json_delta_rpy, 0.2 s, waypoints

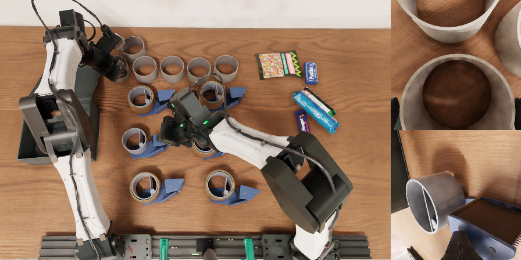R 304 135 64, 4 71 -71, -6 -70 -71, 0. L 564 303 50, 34 -27 -90, -60 -80 2, 90. Camera 77 38 777, 33 -1 -94, -1 -100 1

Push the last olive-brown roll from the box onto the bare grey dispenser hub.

{"right": {"position": {"x": -4.7, "y": -3.7, "z": -12.8}, "rotation": {"roll": -1.9, "pitch": 1.0, "yaw": 0.0}}, "left": {"position": {"x": 4.6, "y": 0.2, "z": 42.4}, "rotation": {"roll": -0.4, "pitch": -1.6, "yaw": -0.1}}}
